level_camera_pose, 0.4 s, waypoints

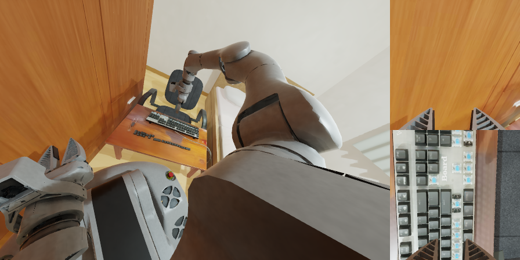R 81 531 687, 6 100 3, 10 -3 99, 23. L -252 402 184, -55 36 75, 70 -30 65, 35. Base. Head -43 55. Camera 687, 29 67 68, 92 -39 0
R520633422506600503510497599023 L437600296445536575570470565035 B500500500 E500500

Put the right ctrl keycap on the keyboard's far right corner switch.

R533616409510599492510507599025 L437600296445536575570470565036
